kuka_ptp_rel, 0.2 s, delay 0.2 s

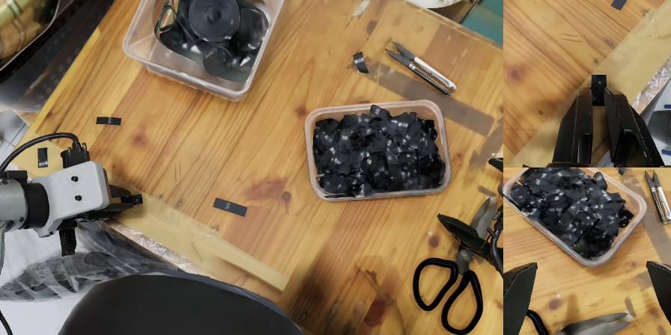R joints -21 -51 -5 6 13 20 73, 287 -210 92, 38 65 -66, 86 -51 -1, 82. L joints 9 33 18 -20 7 17 -75, 184 175 28, 34 -64 -69, -89 -45 -2, 9. Camera 115 -4 723, 21 6 -98, 26 -97 0

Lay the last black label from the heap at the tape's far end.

R: GRIP(81.8)
L: PTP_REL {A1 0.08, A2 0.24, A3 -0.07, A4 0.03, A5 -0.09, A6 -0.01, A7 0.11}
L: GRIP(0.0)
